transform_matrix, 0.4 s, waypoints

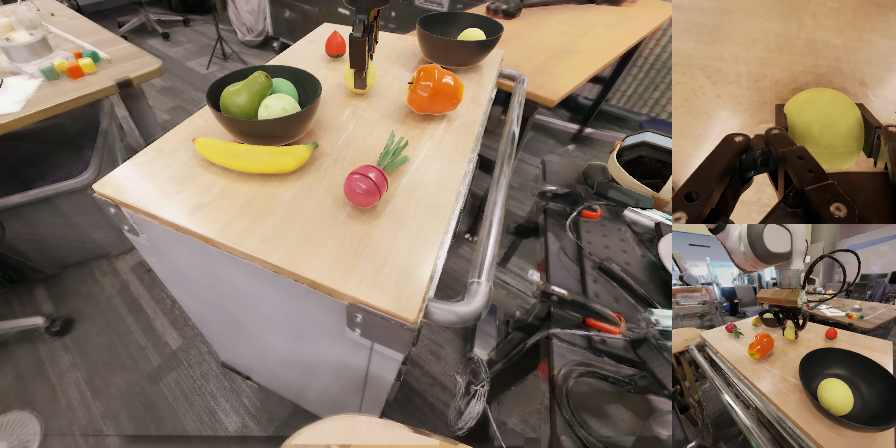R 583 -99 28, 0 -2 -100, -16 99 -2, 50. Camera 389 460 294, 27 -60 -75, -92 -40 -1
matrix: -0.988 -0.156 0.003 0.583 -0.156 0.987 -0.024 -0.099 0.000 -0.024 -1.000 0.028; gripper: 0.050

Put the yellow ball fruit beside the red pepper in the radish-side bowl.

matrix: -0.986 -0.164 -0.005 0.587 -0.164 0.986 0.002 -0.097 0.004 0.003 -1.000 0.030; gripper: 0.010
